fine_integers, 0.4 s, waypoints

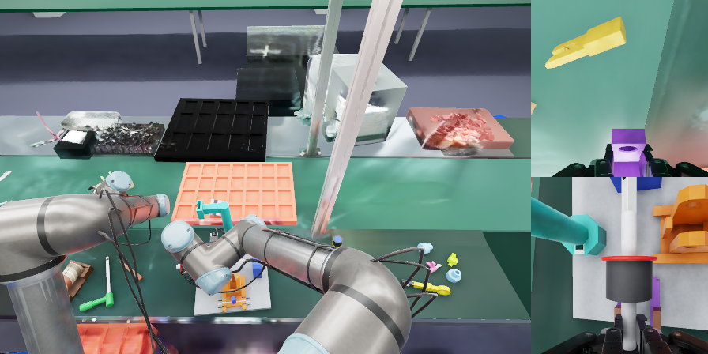R 361 252 77, 22 3 -97, -96 -14 -23, 16. L 556 765 50, -1 74 -68, -100 -2 0, 30. Camera -59 10 974, 68 4 -73, 5 -100 0
36059,25180,7685,-22385,19400,-2230,1644,55624,76485,5016,-17519,17145,7658,3022

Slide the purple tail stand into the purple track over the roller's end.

35984,25000,7765,-22384,19394,-2224,0,48640,62711,6559,-20869,19627,2964,11
